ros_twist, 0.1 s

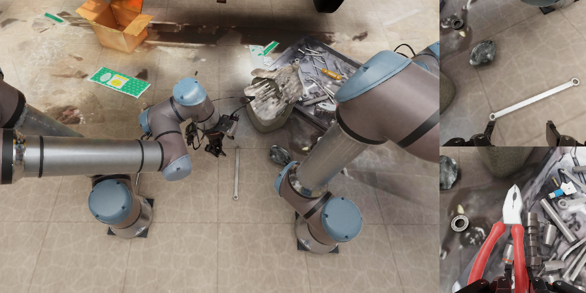R 457 -485 129, 3 35 -94, 99 -11 -1, 19. L 243 7 136, 0 -36 -93, -92 37 -14, 64. Camera -172 10 935, 46 2 -89, 7 -100 1

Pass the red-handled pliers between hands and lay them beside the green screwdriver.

right_twist: {linear: {x: -0.201, y: 0.215, z: -0.009}, angular: {x: 0.00, y: -0.02, z: 0.25}}
right_gripper: {position: 0.000}
left_twist: {linear: {x: -0.015, y: -0.181, z: 0.031}, angular: {x: -0.18, y: 0.30, z: 0.57}}
left_gripper: {position: 0.071}
